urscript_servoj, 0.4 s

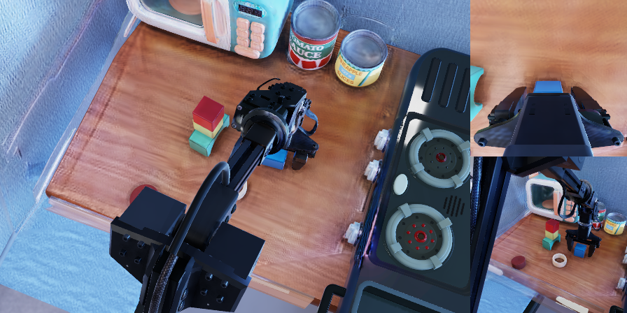R joints -3 31 4 0 53 -8, 379 -18 22, 0 0 -100, 10 -100 0, 55. Camera 87 -78 781, 33 13 -94, 38 -92 0
servoj([-0.0466, 0.5392, 0.0747, -0.0041, 0.9235, -0.1458])
rq_move(6)

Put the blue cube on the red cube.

servoj([-0.0463, 0.5496, 0.0767, -0.0034, 0.9115, -0.1456])
rq_move(255)
